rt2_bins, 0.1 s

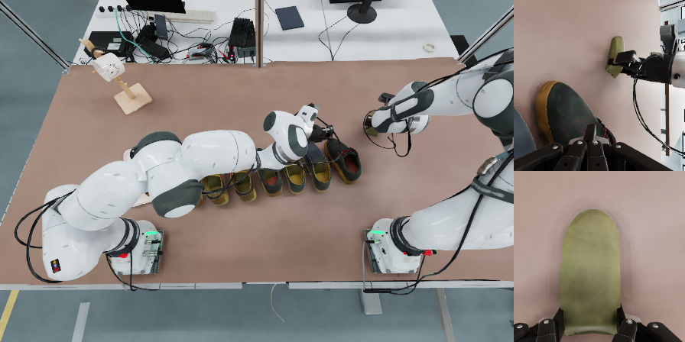R 524 -575 17, 14 -6 -99, -35 -94 1, 54. L 399 -296 152, 17 -80 -58, 1 -59 81, 0. Camera -48 16 931, 35 1 -94, 0 -100 -1

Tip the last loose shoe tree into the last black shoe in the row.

0 119 133 151 128 136 138 212 128 128 128 128 128 128 254
